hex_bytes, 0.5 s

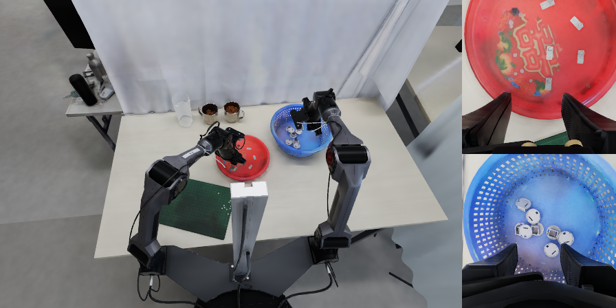R 326 805 664, 6 94 33, 27 30 -91, 51. L -3 882 532, 15 97 21, 83 0 -56, 56. Camera 972, 0 85 53, 100 0 0

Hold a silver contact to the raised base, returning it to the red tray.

8377F65DF97F86483666873C6B85F482A8D274665F
